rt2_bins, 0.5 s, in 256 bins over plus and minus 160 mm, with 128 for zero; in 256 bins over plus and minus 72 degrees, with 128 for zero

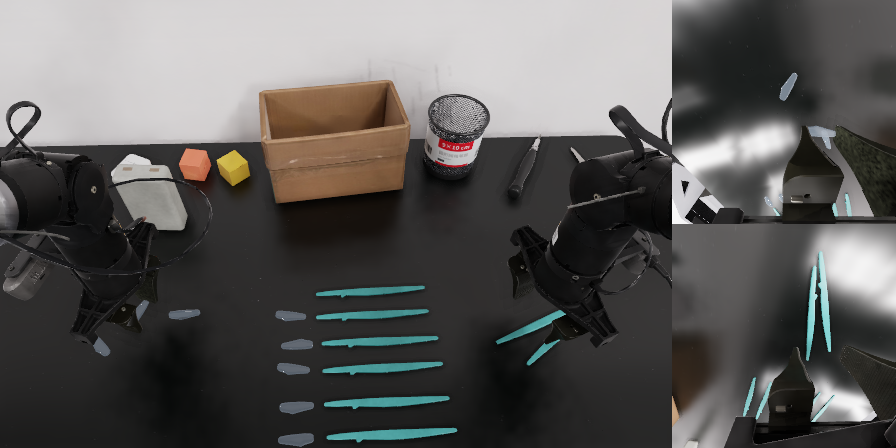R 301 -208 54, 0 0 -100, -92 -40 0, 55. L 313 267 49, 0 -1 -100, 97 -26 0, 34. Camera 22 29 593, 61 0 -79, -1 -100 -1

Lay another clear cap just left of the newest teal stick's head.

0 128 128 128 128 128 128 197 134 103 127 129 128 107 185
